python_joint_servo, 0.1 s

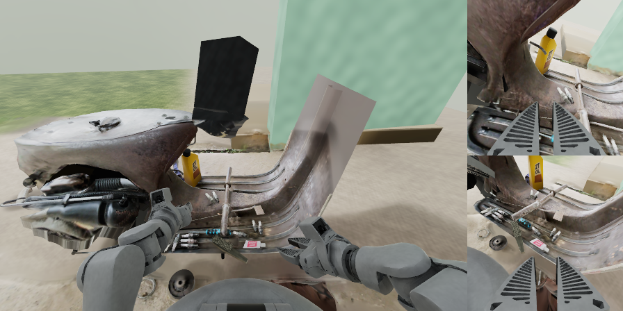R joints -79 -30 1 -157 9 -76 20, 385 -138 170, 60 34 -73, 57 -82 8, 40. L joints 69 -10 -3 -142 -19 66 18, 527 214 195, 82 2 -57, 19 -95 25, 25. Base. Camera 35 26 735, 84 0 -54, 0 -100 0
right.servo_j([-1.385, -0.526, 0.018, -2.746, 0.158, -1.335, 0.348])
right.gripper.move(0.040)
left.servo_j([1.213, -0.171, -0.048, -2.486, -0.333, 1.145, 0.319])
left.gripper.move(0.025)
base.move(0.000, 0.000, 0.000)

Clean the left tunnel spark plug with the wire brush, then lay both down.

right.servo_j([-1.205, -0.604, -0.137, -2.639, 0.356, -1.382, 0.205])
right.gripper.move(0.042)
left.servo_j([1.018, -0.272, 0.004, -2.306, -0.332, 1.201, 0.539])
